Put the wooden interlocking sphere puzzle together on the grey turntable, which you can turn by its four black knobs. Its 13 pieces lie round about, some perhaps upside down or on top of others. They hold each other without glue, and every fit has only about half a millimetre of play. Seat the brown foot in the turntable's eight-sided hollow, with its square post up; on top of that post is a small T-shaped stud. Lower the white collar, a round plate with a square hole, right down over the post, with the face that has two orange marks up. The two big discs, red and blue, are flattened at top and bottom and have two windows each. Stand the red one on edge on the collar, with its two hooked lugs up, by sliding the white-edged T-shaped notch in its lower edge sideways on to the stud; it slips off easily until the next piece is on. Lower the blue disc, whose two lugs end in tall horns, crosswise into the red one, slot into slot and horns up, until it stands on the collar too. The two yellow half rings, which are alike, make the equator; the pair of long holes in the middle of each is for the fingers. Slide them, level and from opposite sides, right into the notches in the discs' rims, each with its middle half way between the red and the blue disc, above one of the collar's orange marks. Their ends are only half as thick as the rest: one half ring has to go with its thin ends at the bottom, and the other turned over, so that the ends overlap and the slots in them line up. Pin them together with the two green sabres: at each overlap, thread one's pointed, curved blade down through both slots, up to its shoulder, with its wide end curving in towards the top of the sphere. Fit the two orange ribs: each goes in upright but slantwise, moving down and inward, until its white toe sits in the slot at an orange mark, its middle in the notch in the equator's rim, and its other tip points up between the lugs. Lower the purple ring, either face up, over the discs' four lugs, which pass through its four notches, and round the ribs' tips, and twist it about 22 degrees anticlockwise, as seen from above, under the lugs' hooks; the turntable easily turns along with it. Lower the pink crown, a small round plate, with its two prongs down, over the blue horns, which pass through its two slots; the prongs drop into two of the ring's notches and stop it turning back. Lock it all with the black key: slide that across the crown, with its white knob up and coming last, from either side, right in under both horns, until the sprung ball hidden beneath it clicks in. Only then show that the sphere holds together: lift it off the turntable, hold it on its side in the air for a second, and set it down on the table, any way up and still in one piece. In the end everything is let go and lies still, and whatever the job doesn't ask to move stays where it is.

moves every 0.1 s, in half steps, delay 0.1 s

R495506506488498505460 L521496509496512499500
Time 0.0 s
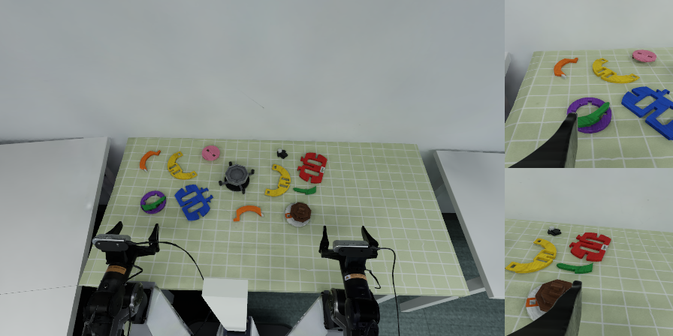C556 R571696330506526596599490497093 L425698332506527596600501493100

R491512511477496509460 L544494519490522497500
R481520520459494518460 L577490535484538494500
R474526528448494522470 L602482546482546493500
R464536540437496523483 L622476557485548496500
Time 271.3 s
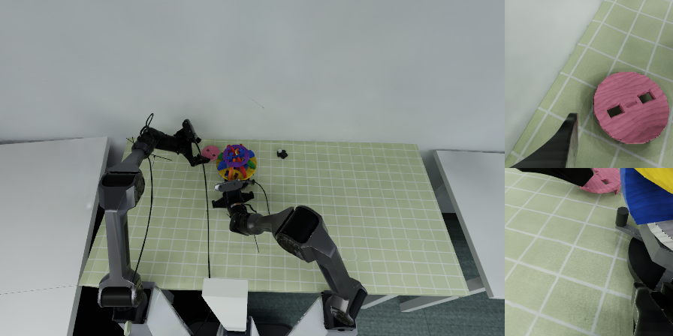C556 R485731382478554581596500527013 L460725421568567531540501409100

R495500496
R495500496
R497500497
hold
hold
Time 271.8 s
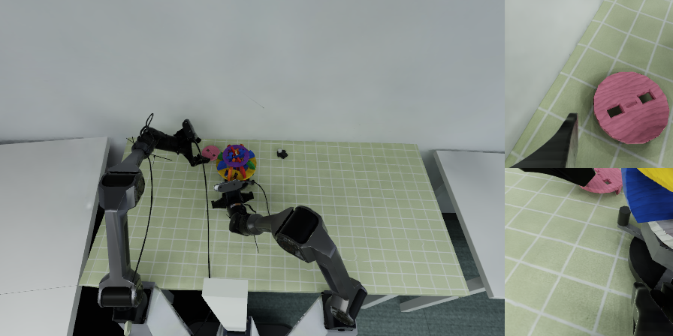C556 R484731381477554581596500527013 L460725421568567531540501409100

R498500499500498500510
R498500499500498500510
R502500501500500500505
R505500504
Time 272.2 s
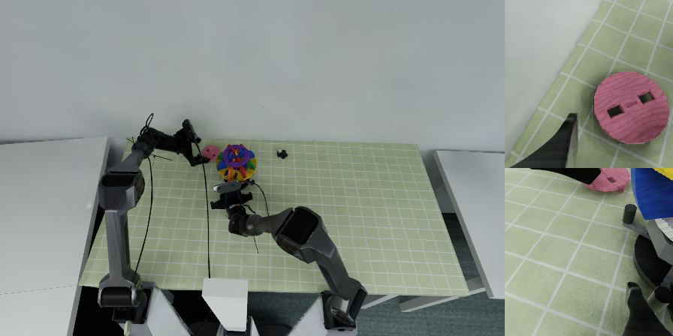C556 R483732380476555580596500528022 L460725421568567531540501409100

R506500505
R505500504
R505500504
R503500503
hold
L513514506500500500488
L528526513500500500488
L534532515500500500494
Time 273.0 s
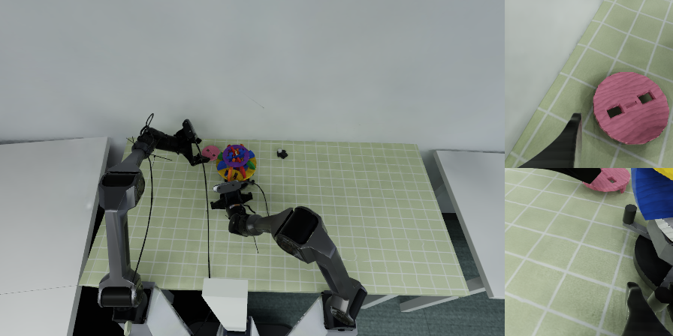C556 R483731381476554580596500528022 L461726421569567530540500408089

L533532520
L526526522
L522522524
L513514519
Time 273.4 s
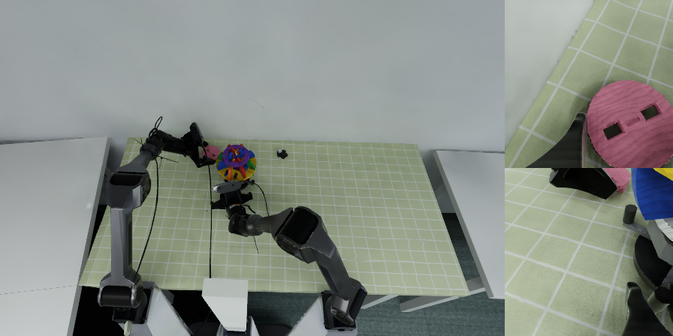C556 R483731381476554580596500528022 L467731422569567528538500408088

L506506515
L501502514
L501500514
L500502513
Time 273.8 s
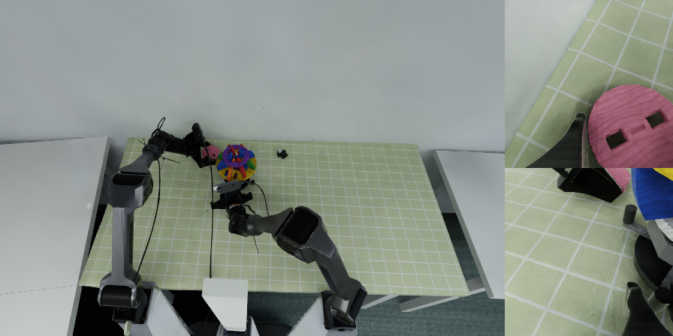C556 R483731381476554580596500528022 L467732422569567528538500408088

L500502513
L501502508
L501500506
hold
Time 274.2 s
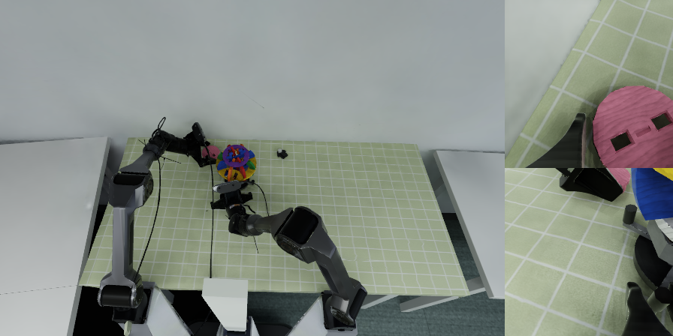C556 R483731381476554580596500528022 L467732424568567530540501408088

hold
hold
L500502500500500500460
L500500500500500500460
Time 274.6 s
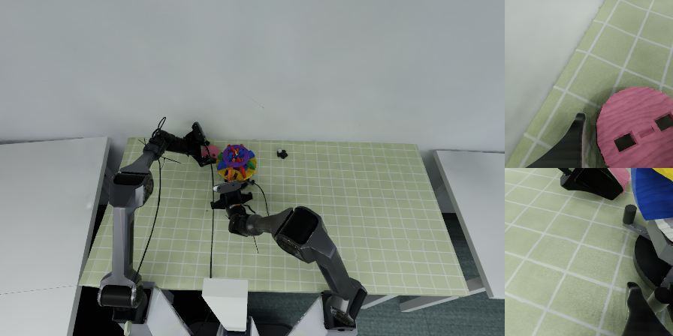C556 R483731381476554580596500528022 L467732424568567530540501408072

L500500500500500500460
L500500500500500500460
L500500500500500500460
L500500500500500500460
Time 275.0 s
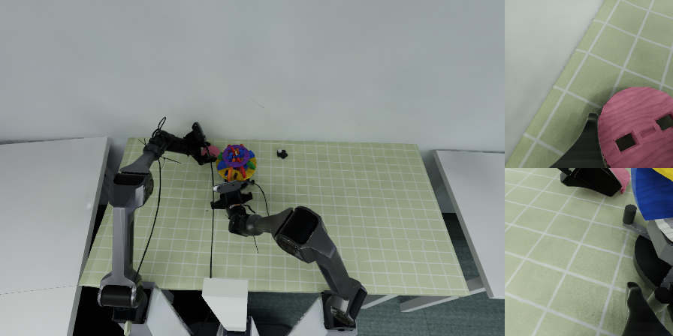C556 R483731381476554580596500528022 L467732424568567530540501408071

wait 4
R504494493 L500486500
R507488485 L498474499
R511478471 L502438494502500501490
R512464458500502503500 L507404488505500504490
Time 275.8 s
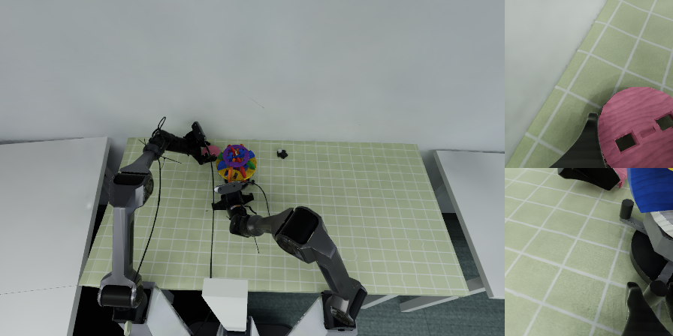C556 R485732379477555580596498528022 L467730424568567531542500409071

R517452454503500505500 L515364476505496507490
R523448457505496504500 L524346465501492511490
R544432466515486507500 L527348455493478515490
R558416470524476509500 L528358451488468518490
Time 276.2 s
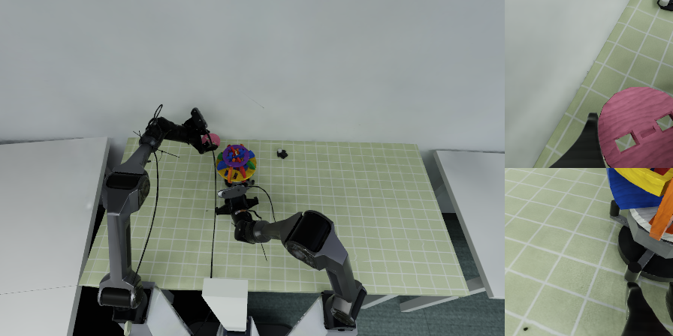C556 R490725372475554581595498531022 L471706422562569537547505412071

R566406480528470516500 L525378454485454518490
R572404492527468520500 L522392458486446517490
R568410499524468525500 L518412460488438511490
R564416501521470525500 L514424465492432509490
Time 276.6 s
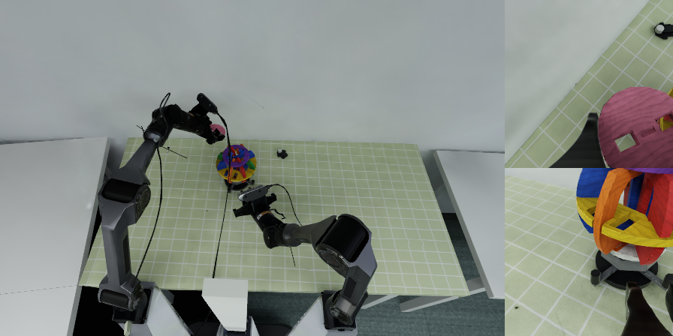C556 R504711370458539582589501546022 L477687415544577546569504428071

R560420503518470525500 L512436466497428503490
R559422504514472524500 L511442468502426501490
R557426506512470520500 L512450466508428496490
R559428504508470515500 L512460466512428492490
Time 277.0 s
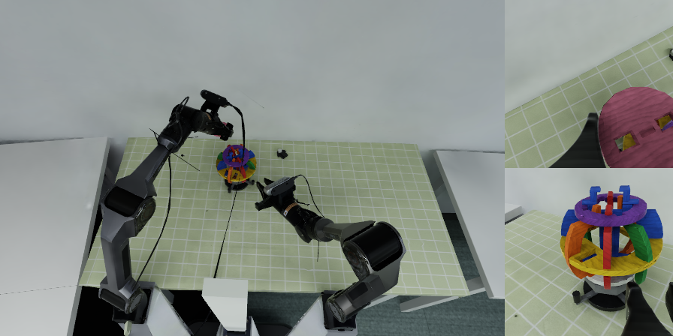C556 R515700373442527577581508558022 L483678410523578559591503460071

R559432504508470506500 L514474465519432490490
R556430508508472499500 L515488463520434488490
R549434507509476492500 L524516458521446494490
R546440504509480489500 L530538455518456497490
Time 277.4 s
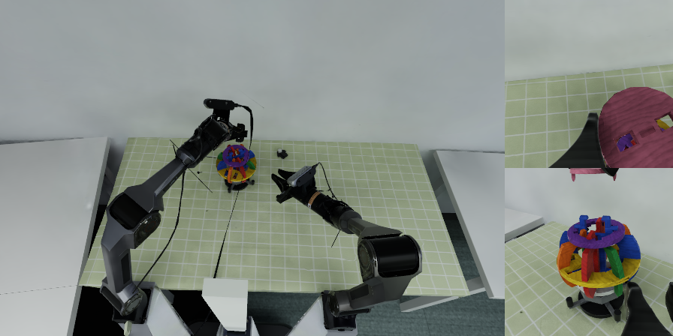C556 R526691374431524568571507570022 L489676403505570571600499494071

R537450502507486488500 L522548461513474503490
R530458501506490489500 L513548472508486506490
R516470500505494494500 L503538487504494508490
R507478501505498497500 L497528497502498507490
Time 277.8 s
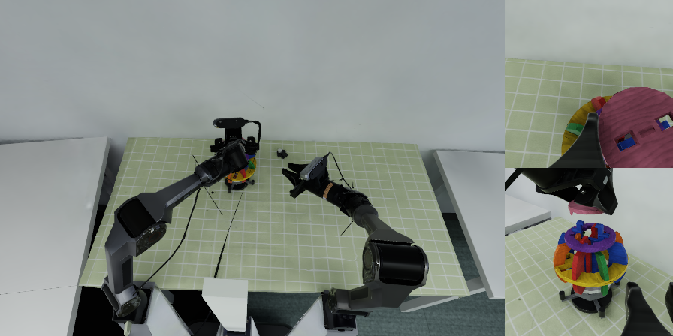C556 R532686375428527564567501575022 L493684397497567574600499505071

R502482501 L496514502
R502482501 L495506503
R500482503 L495502503
R500484503 L495502503
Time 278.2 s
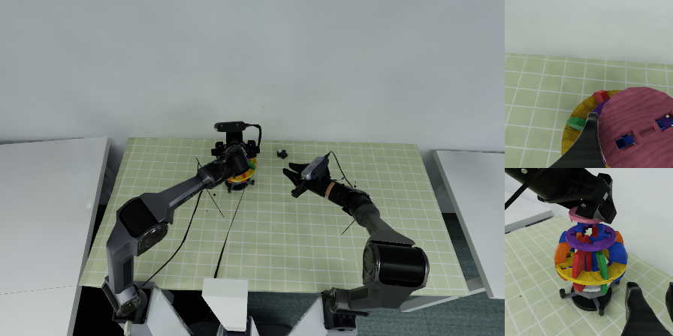C556 R532685374428527564566500575022 L493685397496567574600499506071

R500488503 L495502503
R500492503 L496500505
R500494503 L497500503
R502496501
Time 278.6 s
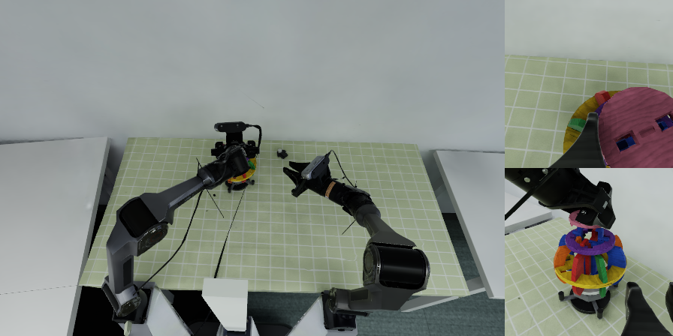C556 R532684375428526564566499575022 L493685397495567574600501506071

hold
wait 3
L501502498
L500506497
L501510496
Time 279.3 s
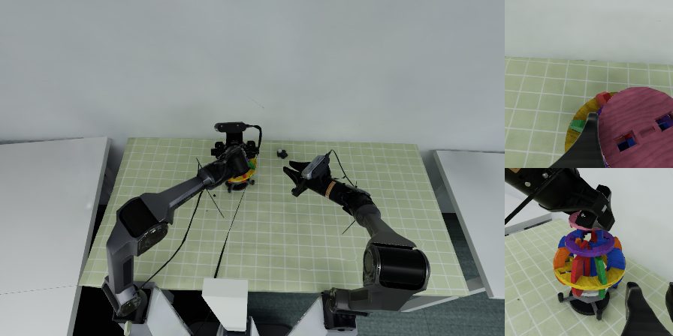C556 R532683375428525564566499575022 L493686397495566575600502505071

L501510496
L501508498
L501506498503500500490
hold
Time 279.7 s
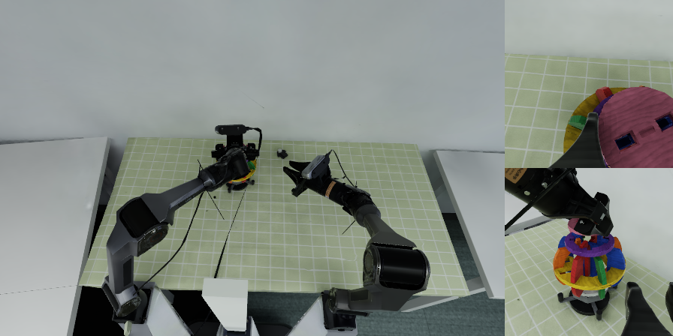C556 R532683375428526564566499575022 L493688397495566575600502505071

hold
hold
hold
hold
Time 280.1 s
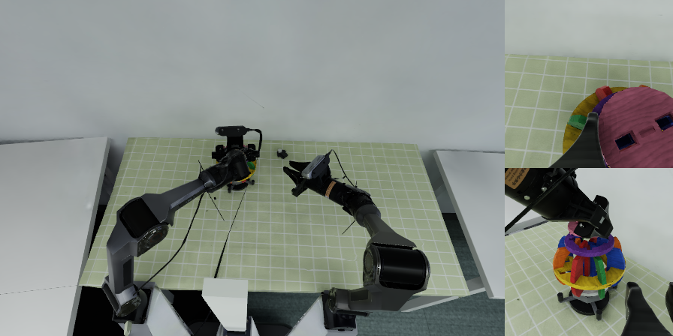C556 R532683375428526564566499575022 L493688396495566575600502505071

L498502499
L498506499
L500510500
L500510500
L500512500
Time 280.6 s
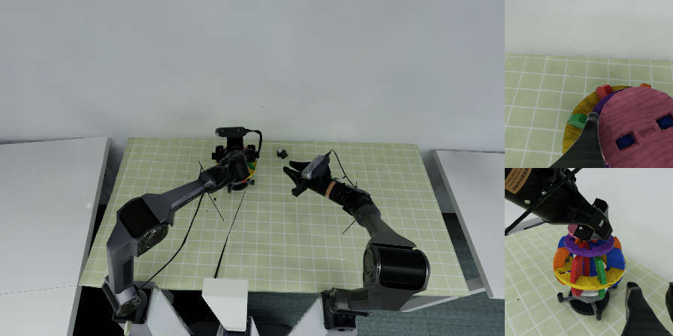C556 R532683375428526564566499575022 L493690396495565575600502505071

L498516499
L498518499
L498520499
L498514499
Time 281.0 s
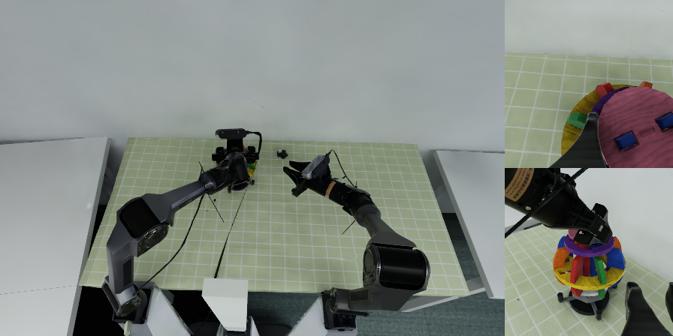C556 R532683375428526564566499575022 L493691396495565576600501505071

L498512499
L498508499
L498510499
L498508499
L498508499
L498508499
L498508499
L498508499
L498506499
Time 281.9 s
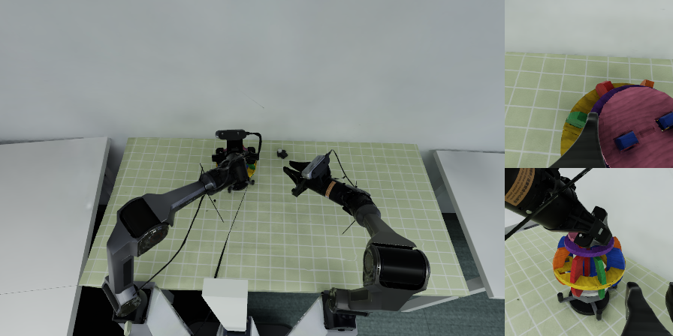C556 R532683375428526564566499575022 L493692396495565576600501505071

hold
hold
hold
L500502500499500502514
L500502500499500502513
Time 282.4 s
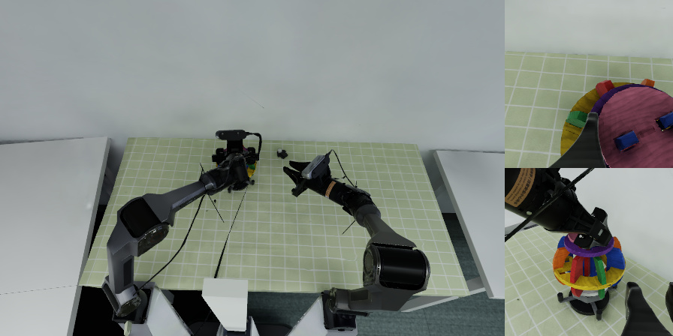C556 R532683375428526564566499575022 L493692396495565576600501505073

L498502499499500502511
L500496500
L500492500
L500492500
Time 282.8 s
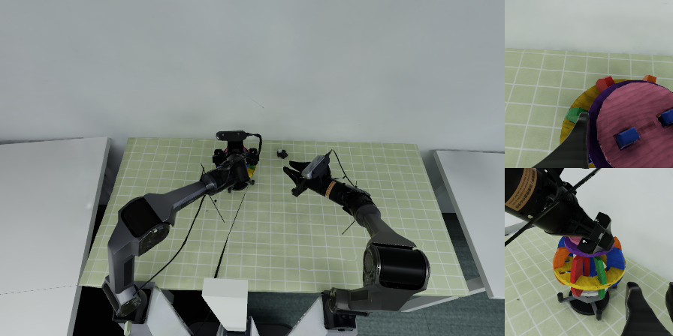C556 R532683375428526564566499575022 L493694396495566575600502505084

L500492500
L502492501
L502494501
L500494500
L500494500
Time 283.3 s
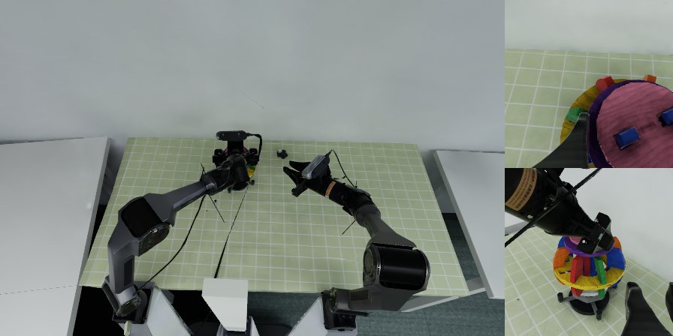C556 R532683375428526564566499575022 L493693396495566575600502505084

L500494500
L500494500
L500494500
L500496500
L499496502
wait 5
R501510514504508495500 L499494494
R504520527507518488500 L499488486
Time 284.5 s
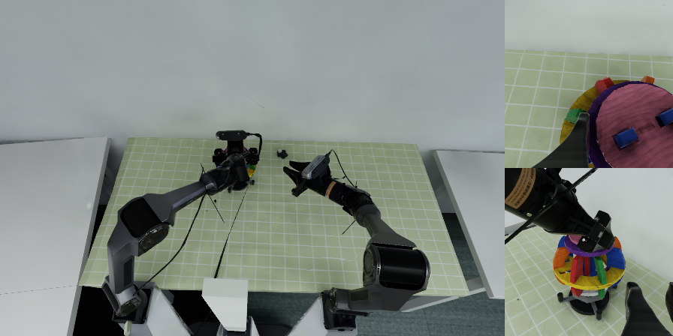C556 R532683375429525566568499574022 L493693396495566575600502505084

R507538545510530475500 L499478473
R508552559509536464500 L501474462
R513568576501540454500 L500474453
R517582587492540450500 L498476446496502502500
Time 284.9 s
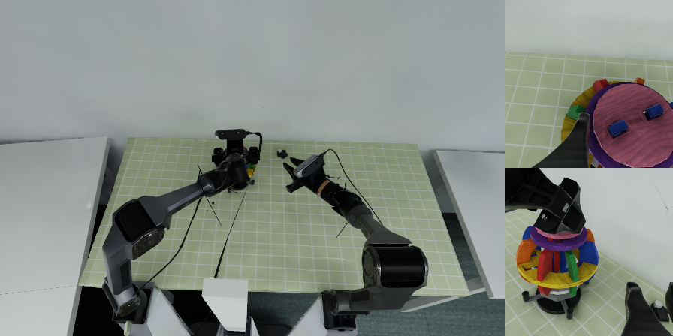C556 R534690384447532579579482559022 L494686392496564576600500505084

R515586595481534448500 L495488446491516498500
R513586597474530450500 L492500450487530494500
R512588595464522459500 L491510451487548484500
R509590593457516467500 L496514452489562475500
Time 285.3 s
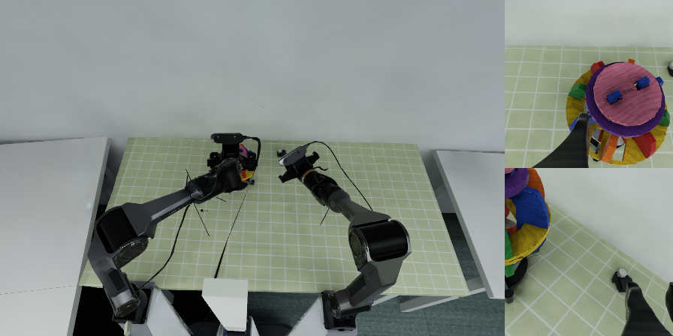C556 R537704400475553581582467547022 L492683382508569572600497492084

R514574574463512479500 L494516454504564467500
R508556550471504491500 L500512469508544475500
R494536532480494499500 L507506485507522485500
R490546549474490507500 L503508481514526480500
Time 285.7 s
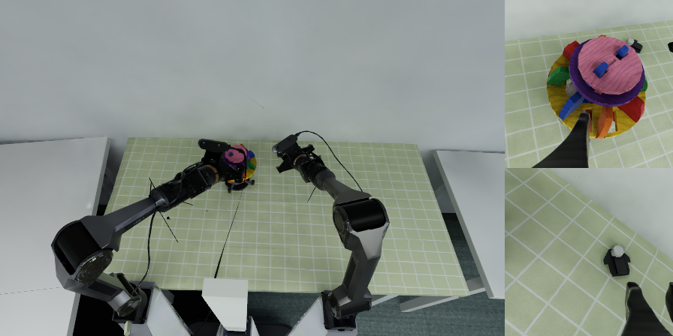C556 R538714409484569570582469549022 L490685376536566567593484466084

R495556566472484515500 L493514471528530476500
R501564571469480521500 L487518463543530470500
R501558558477476525500 L495512465543522476500
R497536532488484518500 L493504481540508489500
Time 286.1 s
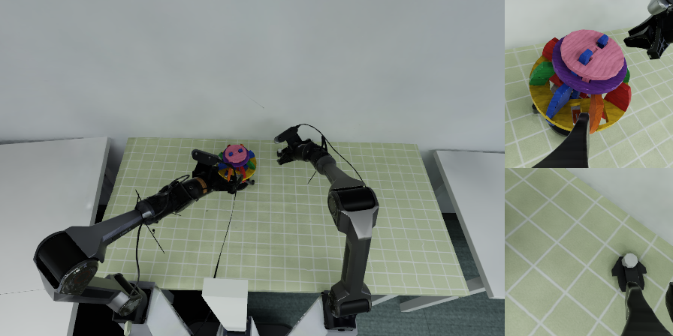C556 R539723420470577557580487559022 L489688369555549567582479447084

R494528526492484519500 L483502486546498494500
R495522525494484516500 L480504483546494501500
R492520522496484517500 L481506479546494507500
R497516513497490510500 L483504483538492508500
